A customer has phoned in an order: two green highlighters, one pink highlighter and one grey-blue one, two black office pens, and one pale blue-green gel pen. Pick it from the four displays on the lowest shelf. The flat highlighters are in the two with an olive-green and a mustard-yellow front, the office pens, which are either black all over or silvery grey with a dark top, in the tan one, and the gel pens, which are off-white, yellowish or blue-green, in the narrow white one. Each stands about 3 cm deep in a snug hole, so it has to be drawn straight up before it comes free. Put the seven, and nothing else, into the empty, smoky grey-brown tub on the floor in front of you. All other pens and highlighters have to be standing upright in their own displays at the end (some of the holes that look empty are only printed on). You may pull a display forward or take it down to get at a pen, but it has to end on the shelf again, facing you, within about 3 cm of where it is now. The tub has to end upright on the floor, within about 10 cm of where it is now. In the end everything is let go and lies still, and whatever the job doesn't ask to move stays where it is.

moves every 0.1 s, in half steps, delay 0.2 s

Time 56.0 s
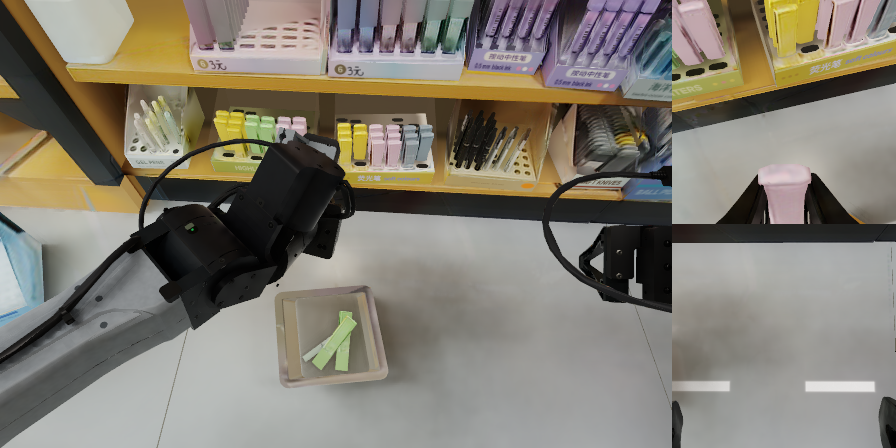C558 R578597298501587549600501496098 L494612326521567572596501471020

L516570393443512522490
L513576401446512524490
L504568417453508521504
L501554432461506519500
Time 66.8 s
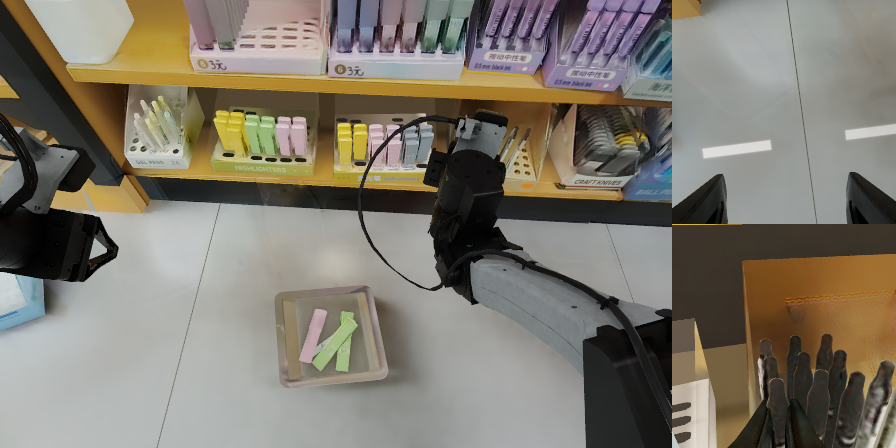C558 R553616365530508595595499470010 L427605307508591540598499482059

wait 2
R500490498494500502500
R500478498490500503500
R500460498490500503500
R500444494494500502500
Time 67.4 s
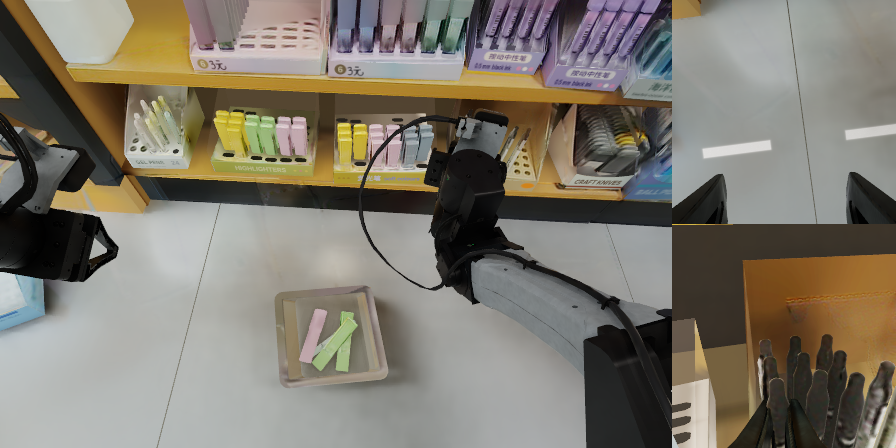C558 R553616365530509595595499470009 L427605307508591540598499482059

R501432492
R501424492508502503500
R500428494514502503500
R500434494520502503500
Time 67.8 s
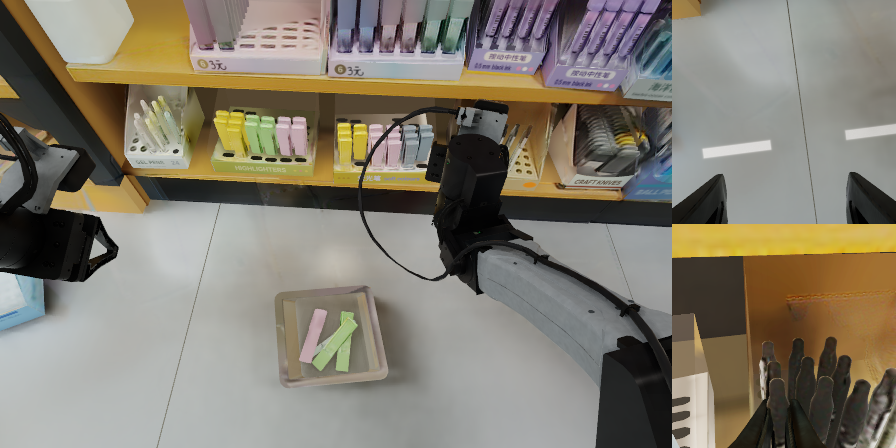C558 R553614365530516594596495471009 L427605307508591540598499482059

R500438494520500503500
R500438494520500503500
R500440494518502503500
R500440494516502503500
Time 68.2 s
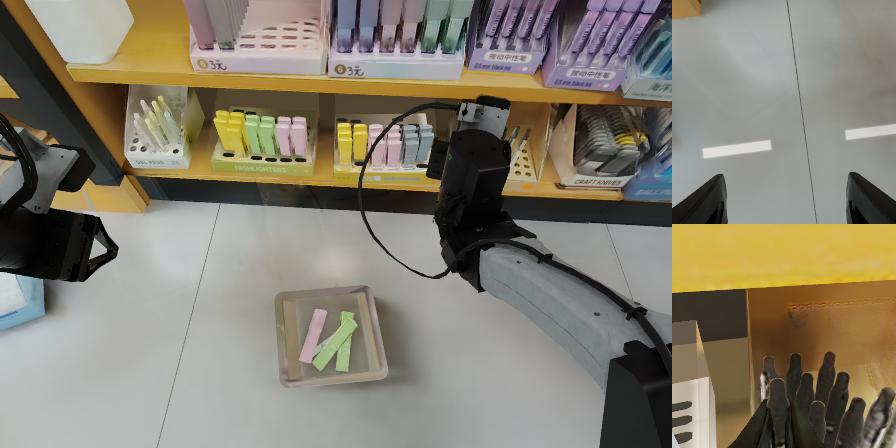C558 R553613366529515594596495471009 L427605307508591540598499482059

R500444494514502503500
R504450494514502503500
R504458496512502503500
R502464496510502503500
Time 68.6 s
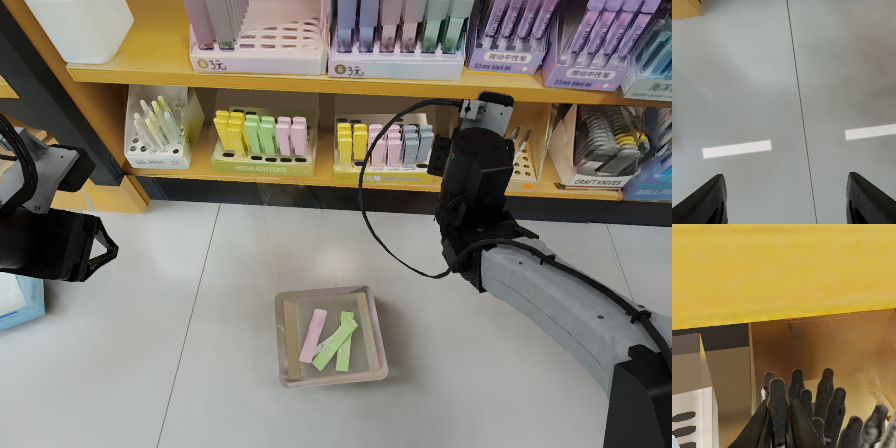C558 R553610365529513595596497471009 L427605307508591540598499482059

R500466496508502501500
R502468496508502501500
R504476498506502502500
R504488500
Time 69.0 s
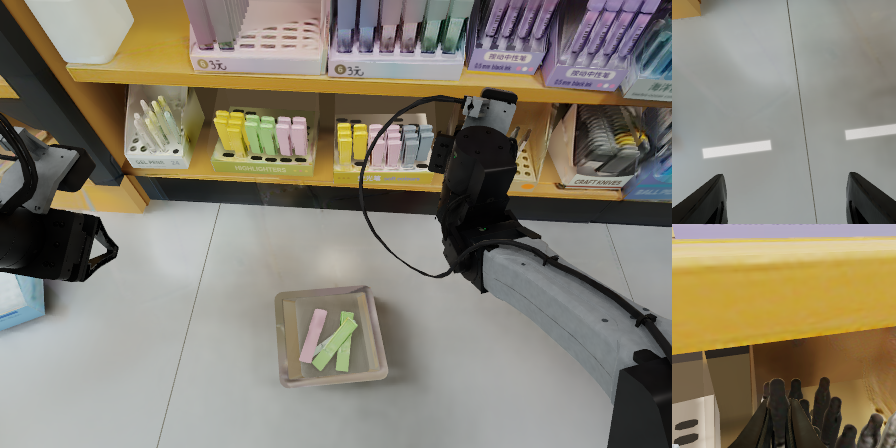C558 R553608365529511595596498471009 L427605307508591540598499482059

hold
hold
R500506500
R500506500
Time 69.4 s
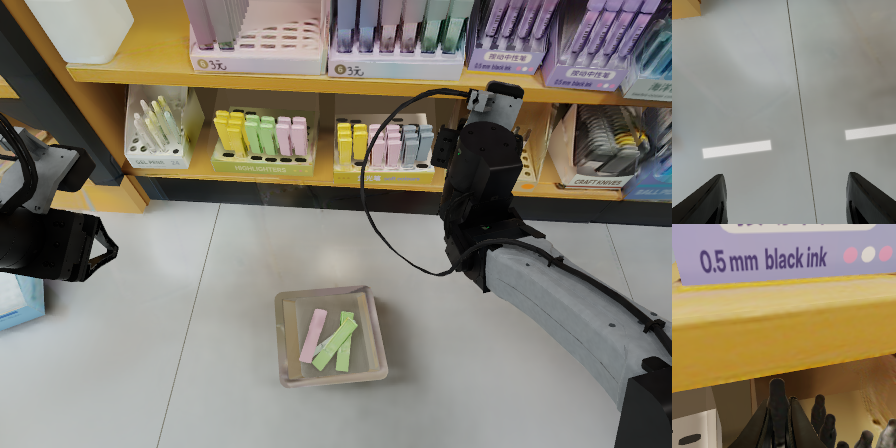C558 R553605365530508595595500470009 L427605307508591540598499482059

R500504500
R500506500
R500506500
R498504500
R500504500
R500504500
R500504500
R498504500
R500504500
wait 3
R493500484498500500500
R488500467496500500500
R479498435492500503500
R469498408488498505500
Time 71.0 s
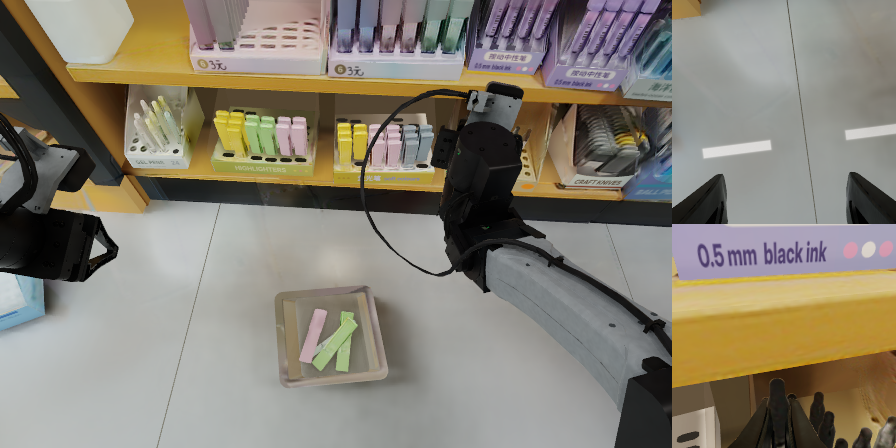C558 R553605364530509595595499470009 L427605307508591540598499482059

R457506401482490505500
R451518405478484506500
R444540420470472504500
R437558432464464503500
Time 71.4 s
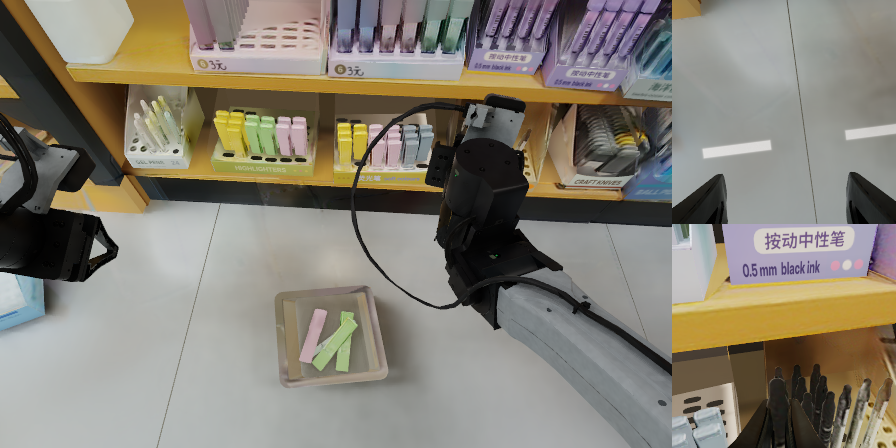C558 R547600352526512596596500474009 L427605307508591540598499482059

R430566441460456503500
R422568441458452501500
R419566438458450499500
R417564436460448499500
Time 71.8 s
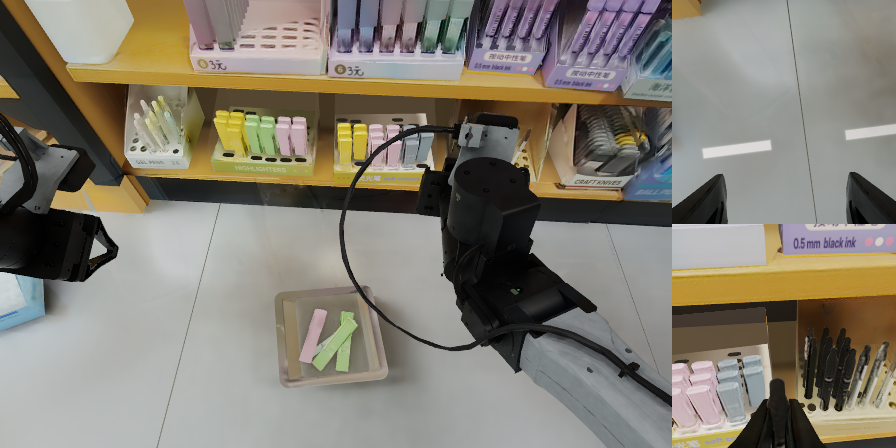C558 R539601341511523597599500489009 L427605307508591540598499482059

R417558434462448497500
R417552434462448495500
R415544432463446493500
R417534434465446492500
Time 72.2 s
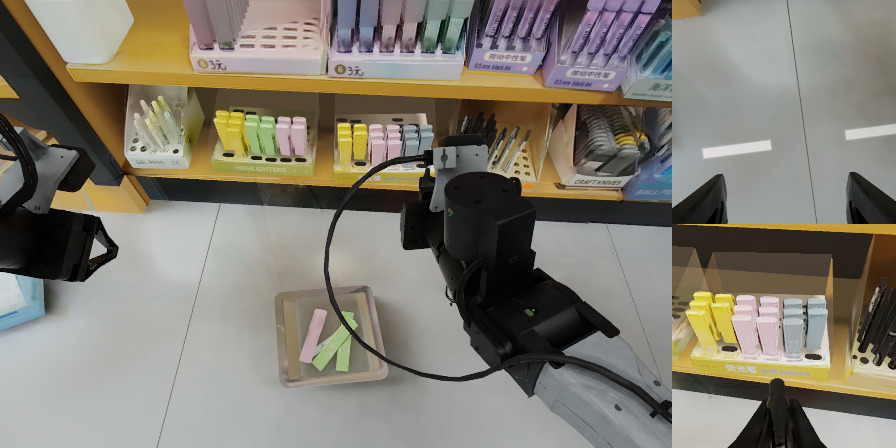C558 R528607332488540591599499513009 L427605307508591540598499482059

R419530432469446490500
R421530429469446488500
R421532427469446486500
R421536429469446484500
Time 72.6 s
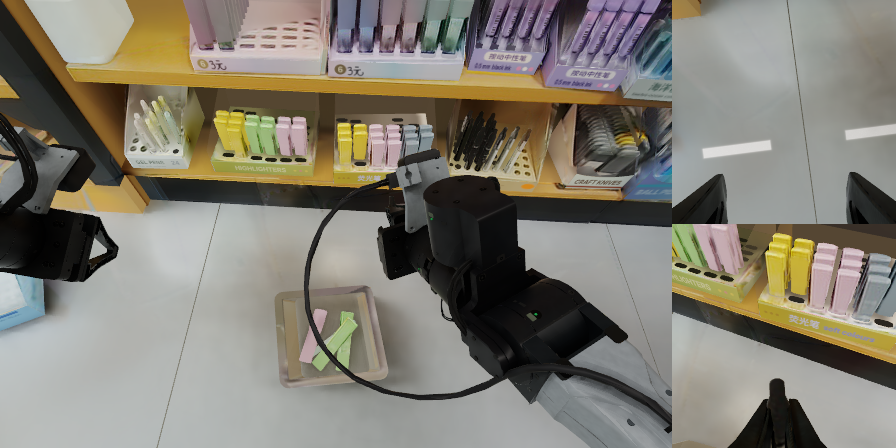C558 R517611324470553579593500536009 L427605307508591540598500482059

R423544431471448482500
R427554431468448478500
R431554431470450478500
R433548433472450478500
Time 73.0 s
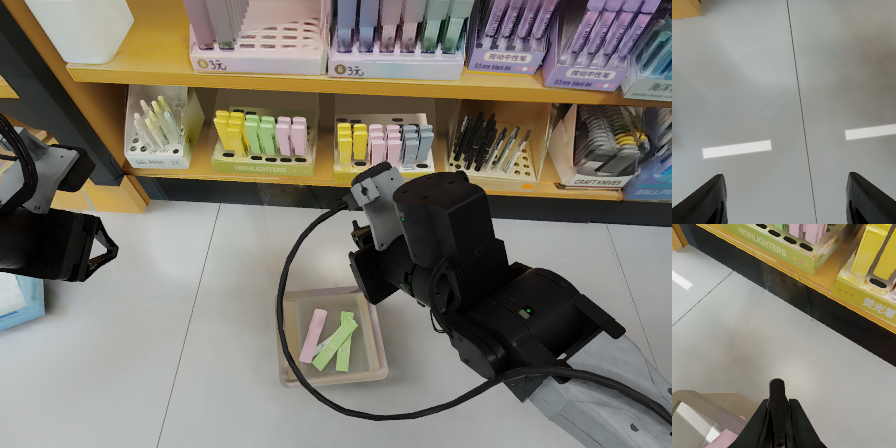C558 R505612315456564563582499558009 L427605307508591540598500482059

R440546438477454480500
R446544442479458479500
R458540451481466481500
R467536458483472485500
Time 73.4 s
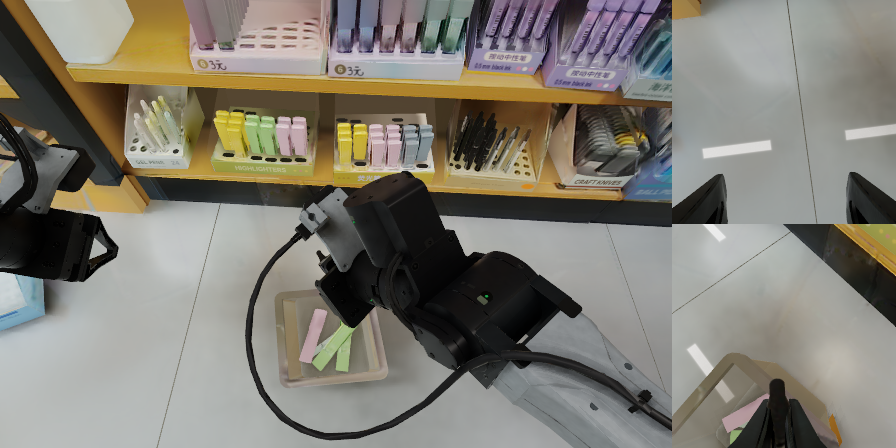C558 R495616306450574546567499574009 L427605307508591540598500482059

R482528469487480489500
R490524479489486493500
R493520484492490495500
R491518489492492497500
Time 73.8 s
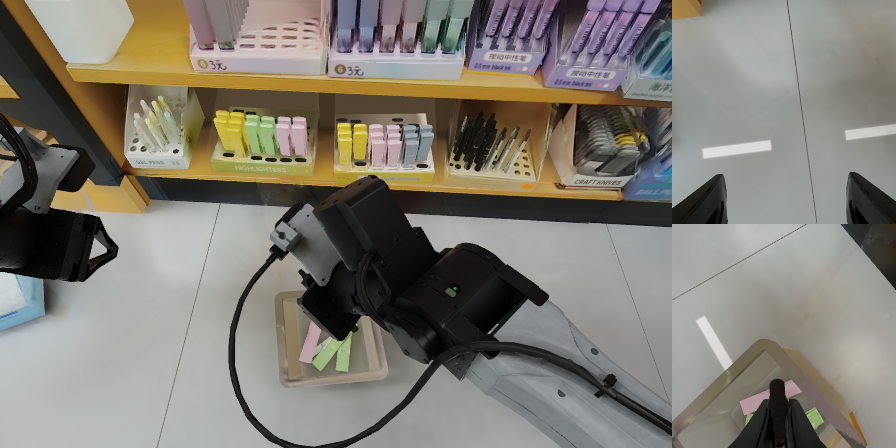C558 R491619302450579537558499581009 L427605307508591540598500482059

R491518489492494499500
R491520491492494499500
R491518491494494498500
R493512492496496498500
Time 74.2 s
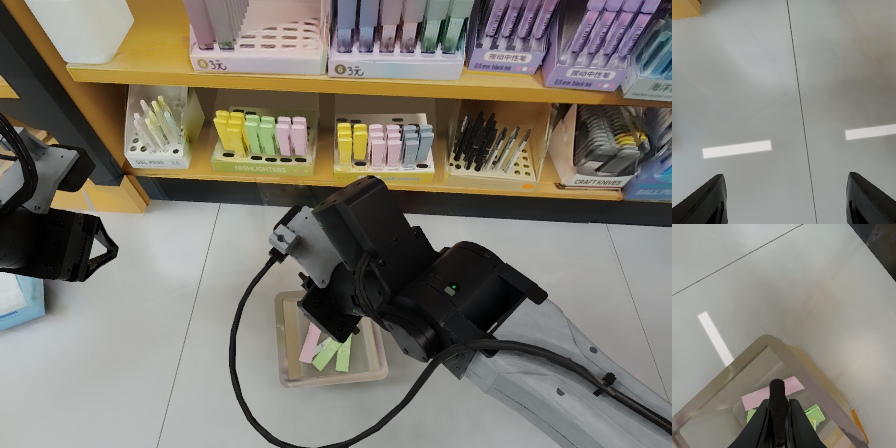C558 R491619301451579535557499582009 L427605307508591540598500482059

R498506494
R500502498
hold
hold
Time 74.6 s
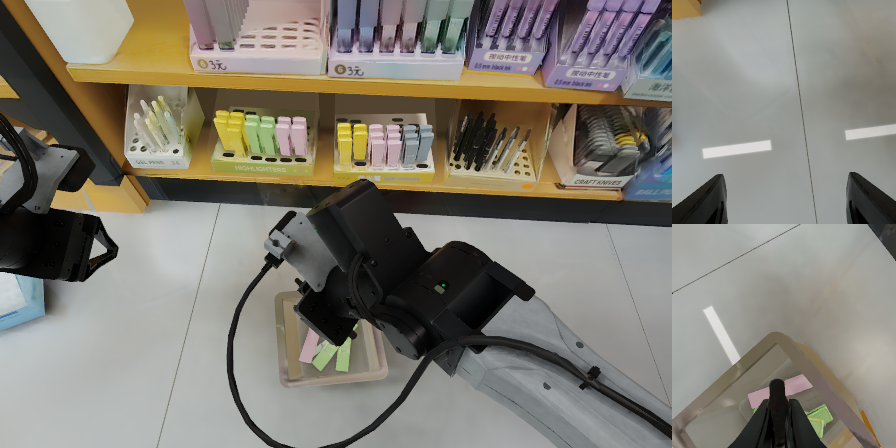C558 R490621300450581532555501584009 L427605307508591540598500482059

R500520500
R498538500
R496576498
R492600501
R490604505
R489598513506502506500
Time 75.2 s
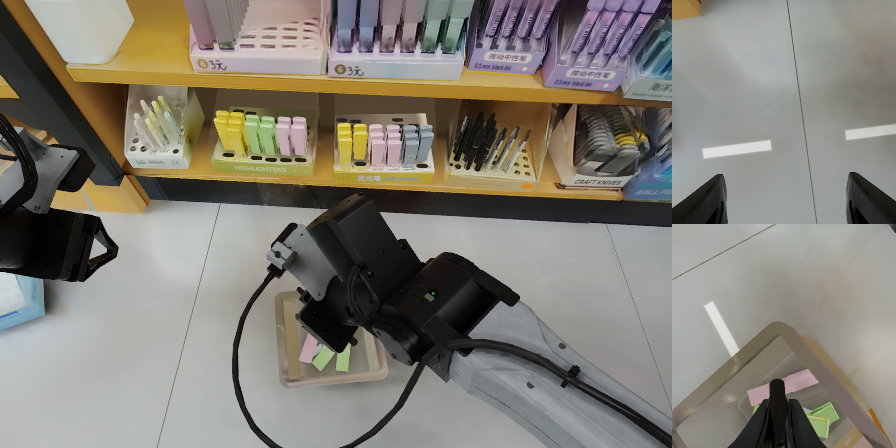C558 R490629299452582530554502584009 L427605307508591540598500482059

R487574517509502507500
R487556517509504507500
R485536519509504507500
R489528515509502507500
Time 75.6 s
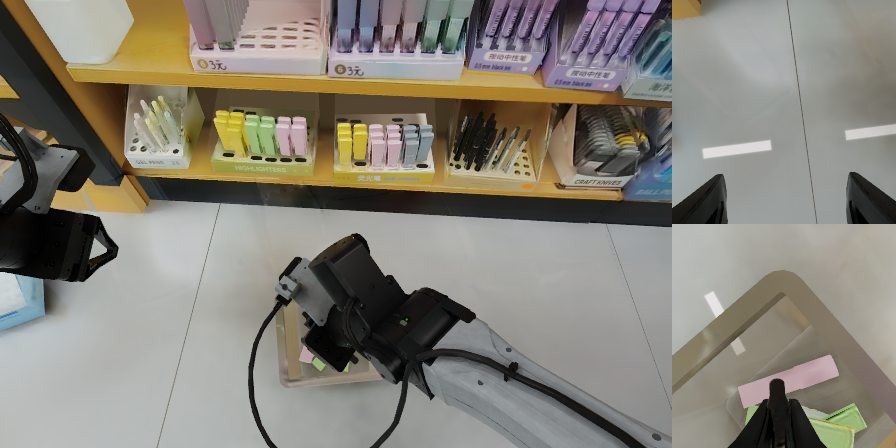C558 R491646298453584528554502584009 L427605307508591540598500482059

R493518511506502506511
R496512506504504504511
R496506506504504504509
R500506504
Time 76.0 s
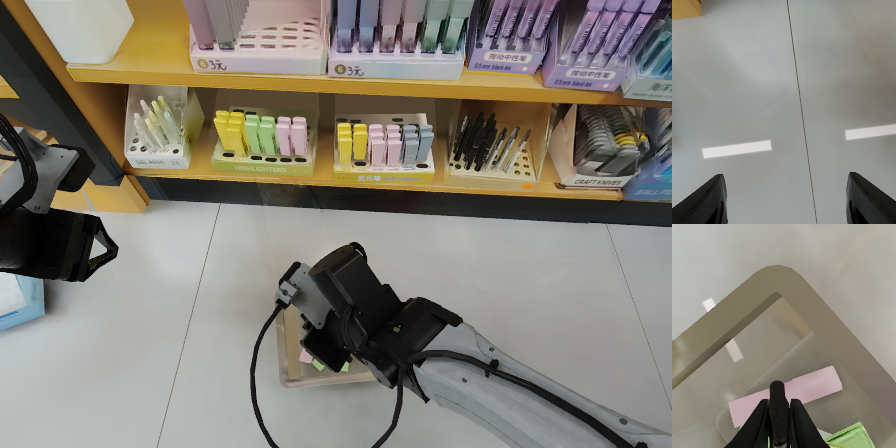C558 R489650299451582530554501584015 L427605307508591540598500482059

R502508502
R504508502
R502506502
R502504502
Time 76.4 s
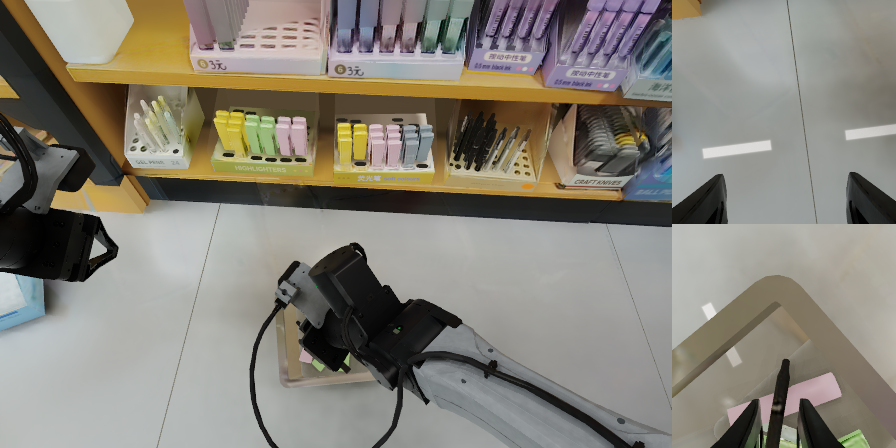C558 R489650300450581531554501584020 L427605307508591540598500482059

hold
hold
hold
hold
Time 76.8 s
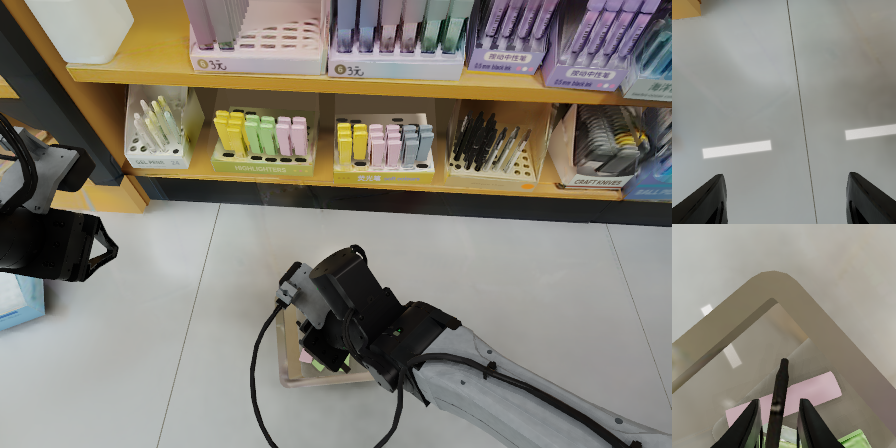C558 R489650300450580532555501584020 L427605307508591540598500482059

hold
R500484500
R500468500500498502500
R504432502504500506500
R504392506509502511500
R517370519513510519500
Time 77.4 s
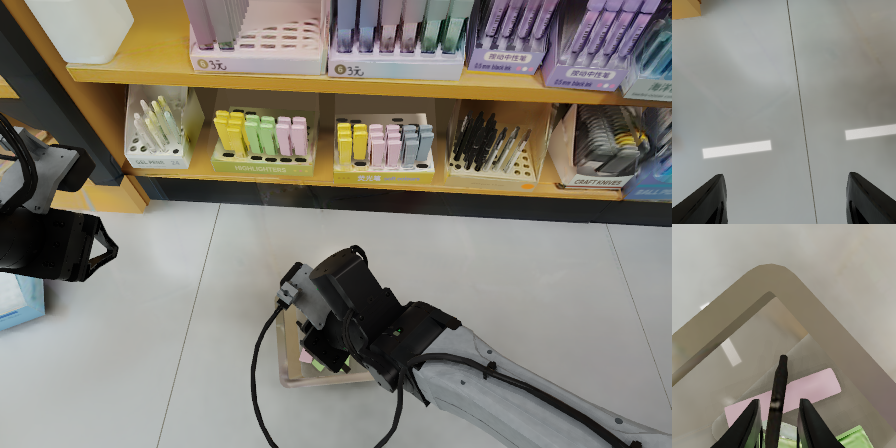C558 R490651299451581532555501583020 L427605307508591540598500482059

R534370528518518523500
R559408538516528523500
R573438545516534523500
R582460548518538521500
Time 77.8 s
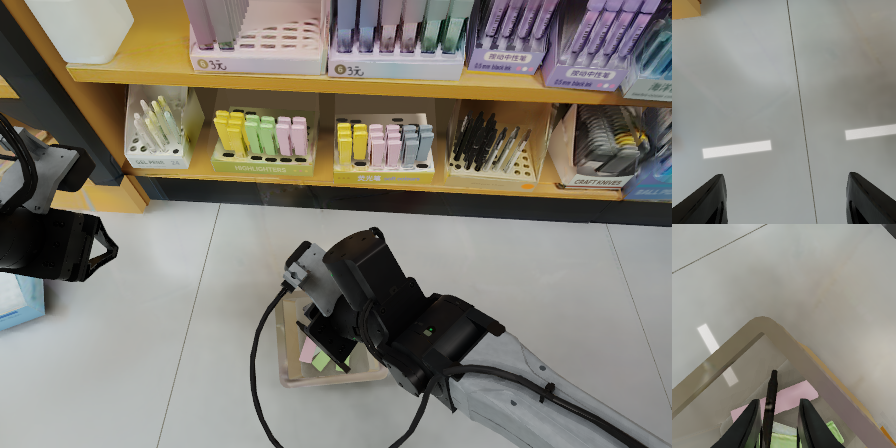C558 R492635302446574540560500580020 L427605307508591540598500482059

R582466552520540521500
R578456559526542522500
R577448563532542524500
R579444565534542524500
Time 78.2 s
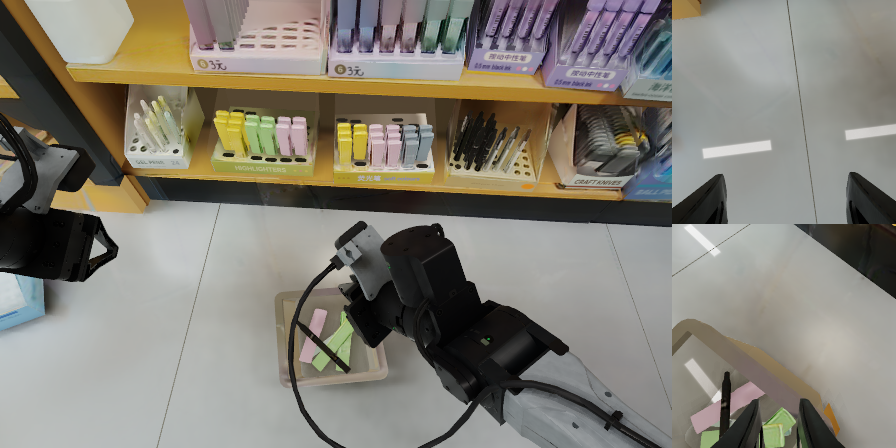C558 R505632308450567554574501567020 L427605307508591540598500482059

R581442564536544522500
R581440566537544519500
R581440564539544517500
R585438564539544515500
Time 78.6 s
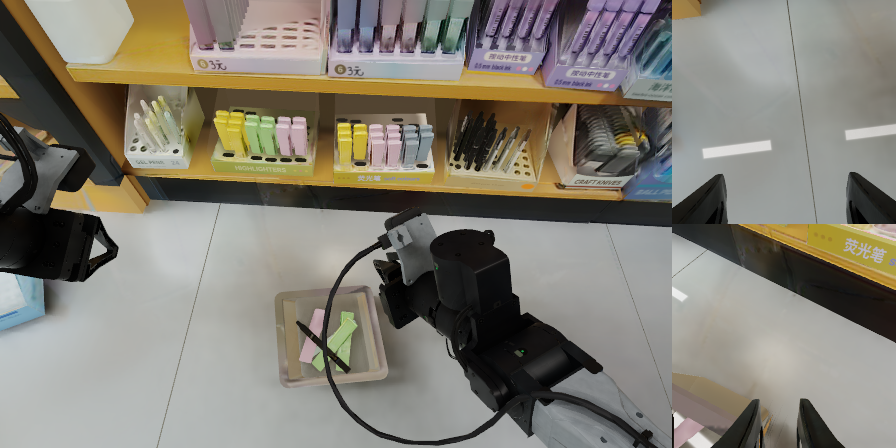C558 R518629317459556572587501550020 L427605307508591540598500482059

R589436564541544515500
R591434564543544513500
R591438562543546511500
R589442562543546507500
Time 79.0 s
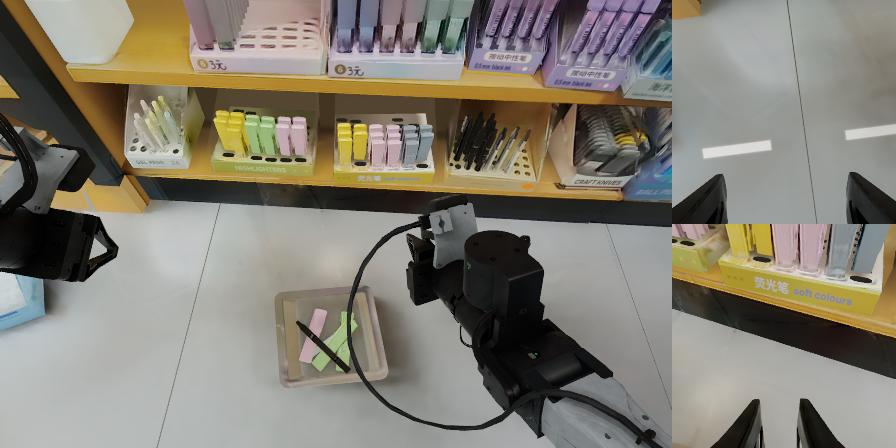C558 R530625325473543586595500530020 L427605307508591540598500482059

R590446560540546505500
R591446562540544503500
R587446564540540503500
R569452573536532501500
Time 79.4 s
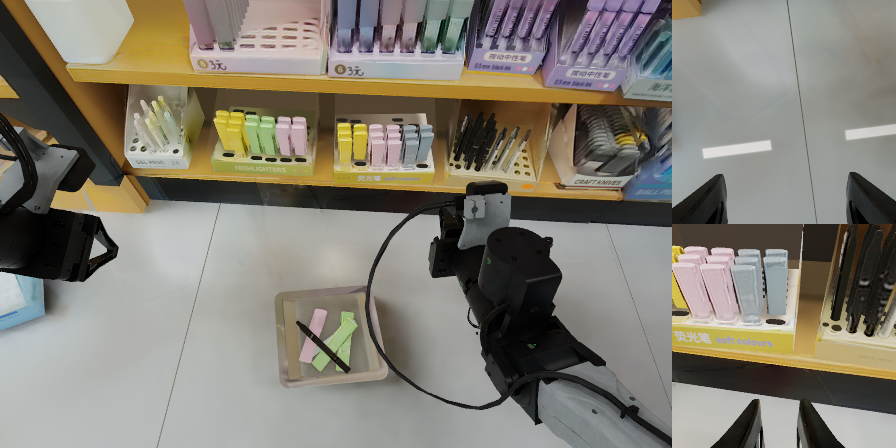C558 R543622334492529596600499509020 L427605307508591540598500482059

R554454580534522502500
R534446580530514500500
R523436571528508500500
R516436557524504500500
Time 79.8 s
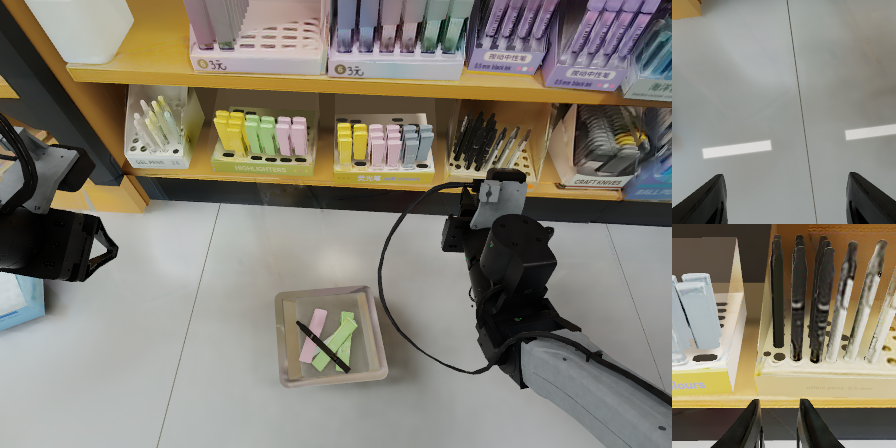C558 R552624345506520598600499494020 L427605307508591540598500482059

R513446547520504499500
R510458531514502499500
R507466520510500497500
R507468512510500497500
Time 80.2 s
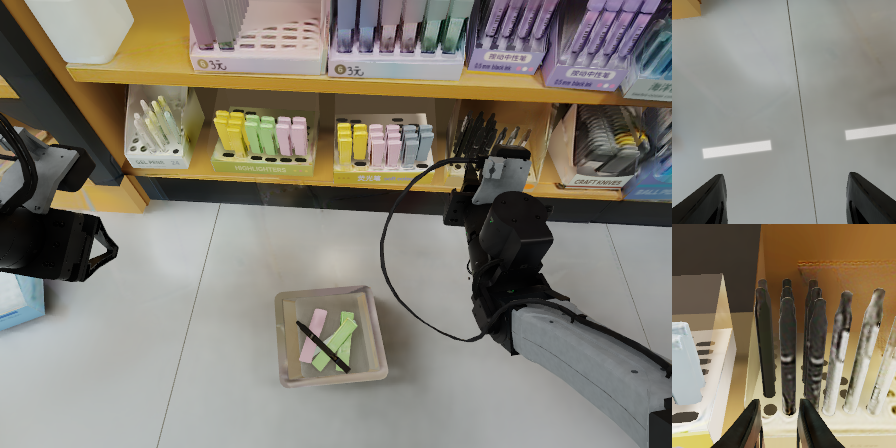C558 R554620353509513599600500491020 L427605307508591540598500482059

R509466511510500497500
R507468512510500497500
R507468512510502497500
R505472510508500497500
R502484506
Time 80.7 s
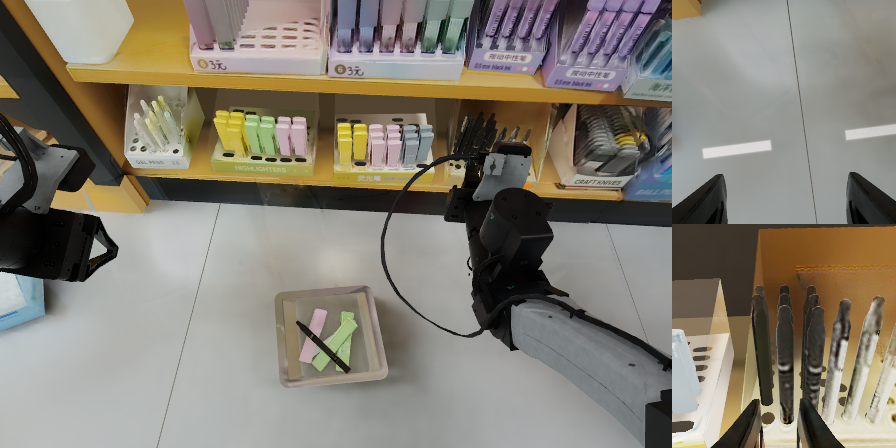C558 R555619354509512599600500490020 L427605307508591540598500482059

R502496502
hold
hold
hold
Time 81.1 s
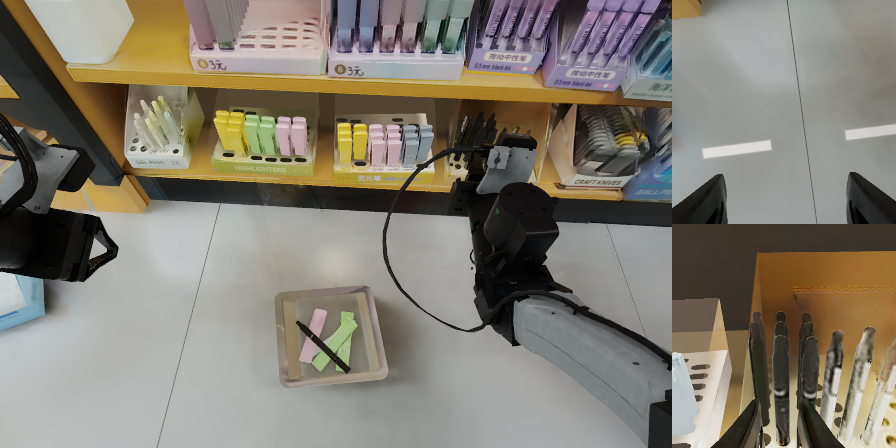C558 R555616355510509599600499490020 L427605307508591540598500482059

R501502510
R503502520
R504500530500502502500
R504500530
R504500526
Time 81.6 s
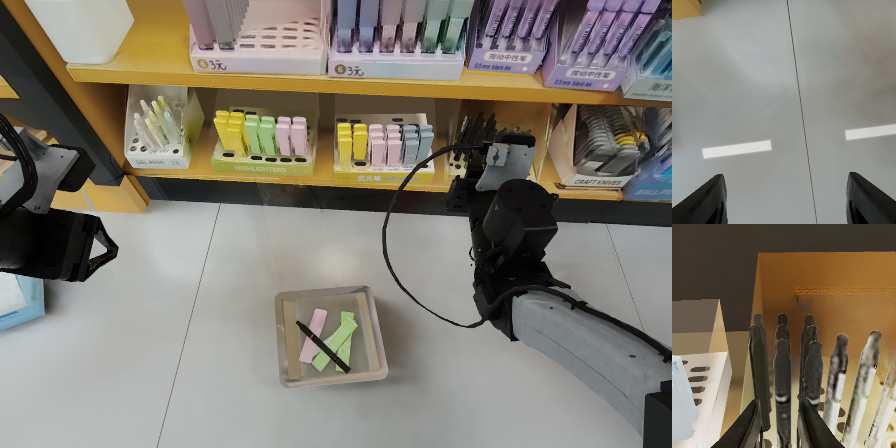C558 R555616357510508599600499490020 L427605307508591540598500482059

R505502520
R505504518
R503506516
R501506516
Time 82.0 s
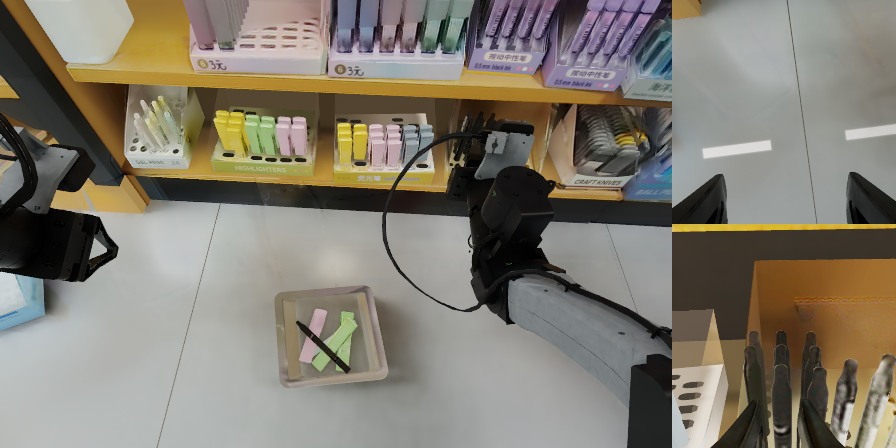C558 R556615361510507599599500490020 L427605307508591540598500482059

R503508514
R503508510
R502510504
R500510502
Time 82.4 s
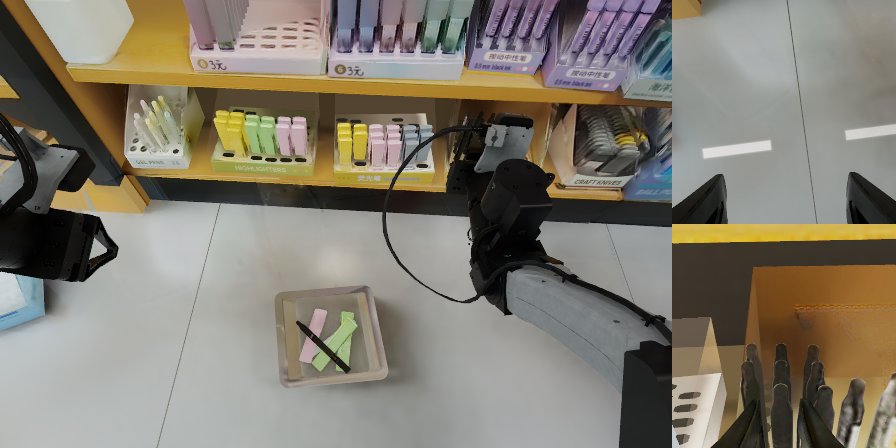C558 R556615364510507599599500490020 L427605307508591540598500482059

R500510500
R500510500
R500510500
R500510500
R500506500
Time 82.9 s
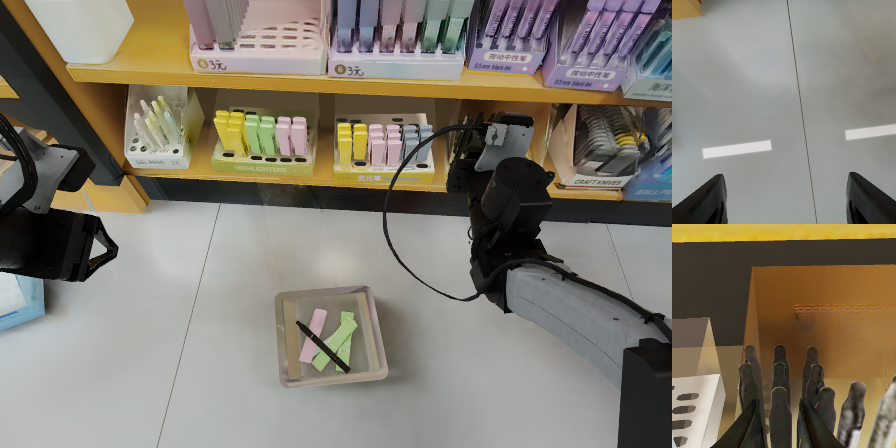C558 R556615364510507599599500490020 L427605307508591540598500482059

hold
hold
hold
hold
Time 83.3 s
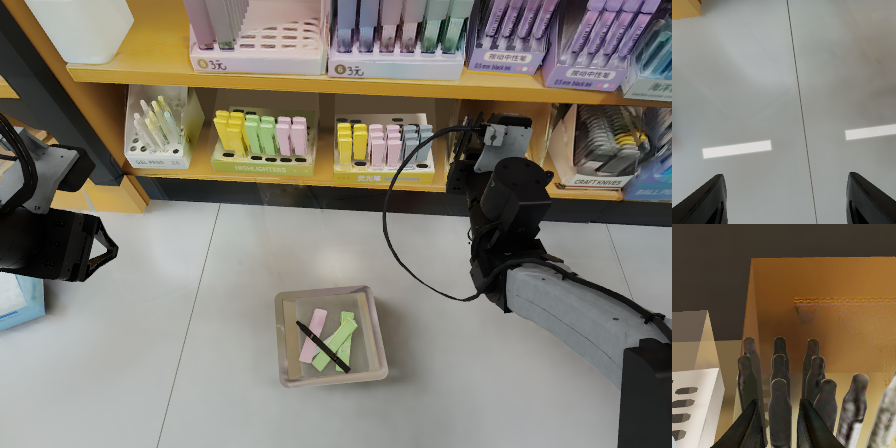C558 R556616364510509599599499490020 L427605307508591540598500482059

R500500500500500500487
R500500500500500500487
R500500500500500500493
hold
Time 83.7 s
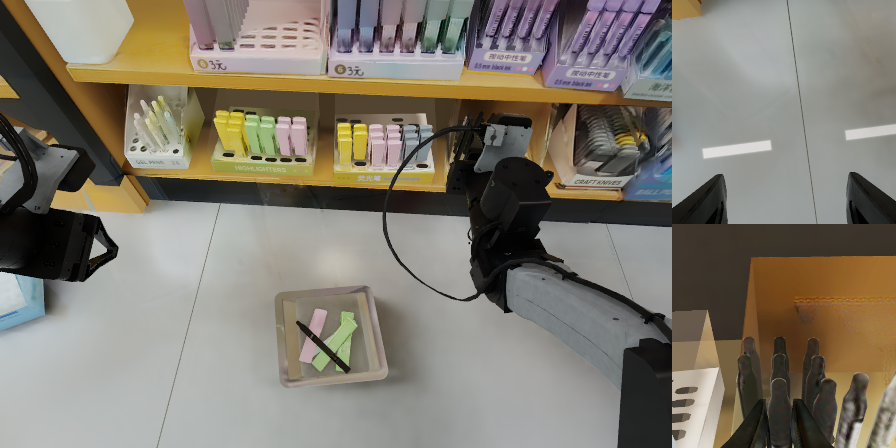C558 R556616364510509599599499490012 L427605307508591540598500482059

hold
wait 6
R500488500496500500500
R500478500490500501500
R500460500492500501500
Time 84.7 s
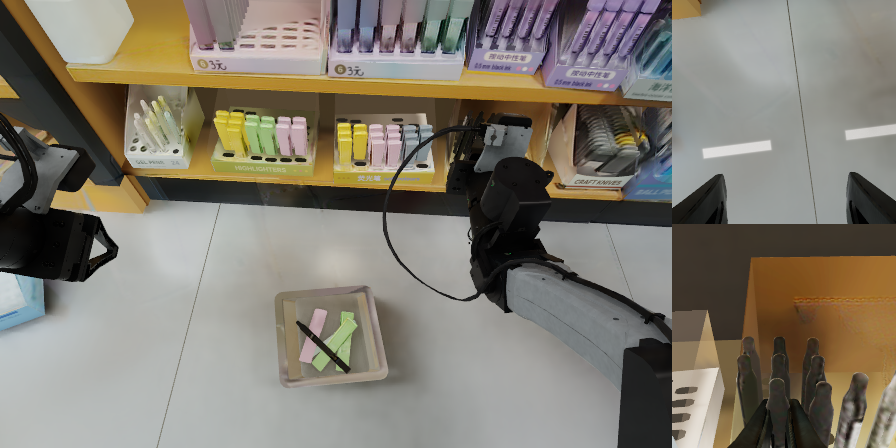C558 R556616364510509599599499490010 L427605307508591540598500482059

R502442494
R501432490
R501424488508500501500
R501432490514500501500
